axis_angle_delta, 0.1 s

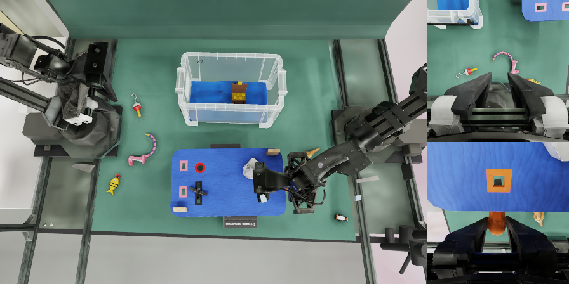R -194 -191 129, 1 -10 -100, 100 5 1, 26. L -34 275 312, 0 -42 -91, -100 -1 1, 23. Camera -302 24 873, 30 2 -95, 2 -100 -1

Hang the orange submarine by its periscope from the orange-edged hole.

right position: 0.0 0.7 0.1; rotation: 0.90 -0.40 0.16 0.5; gripper: 0.0
left position: 0.0 0.0 0.0
